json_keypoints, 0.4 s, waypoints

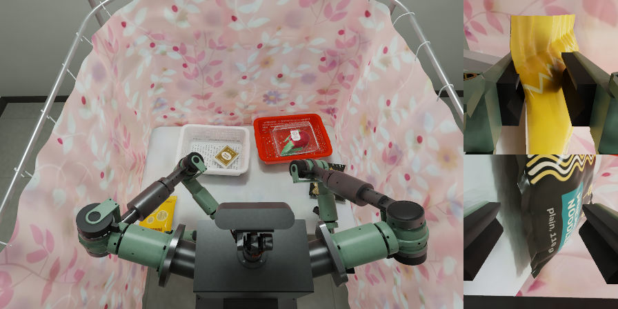R 293 -375 54, 81 -29 -51, 48 -18 86, 54. L 126 359 37, 12 86 -49, 5 49 87, 24. Camera -183 29 1303, 50 2 -87, 0 -100 -3
{"right": {"points": [196.0, -339.6, 115.0, 275.2, -368.0, 21.7, 310.8, -381.5, 85.7]}, "left": {"points": [112.0, 255.4, 96.2, 127.5, 369.5, 56.0, 125.5, 348.1, 18.1]}}

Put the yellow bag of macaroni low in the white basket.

{"right": {"points": [196.1, -339.7, 115.1, 274.8, -367.9, 20.8, 311.4, -381.8, 86.8]}, "left": {"points": [112.0, 254.5, 98.0, 127.1, 362.5, 46.7, 126.0, 352.5, 29.4]}}
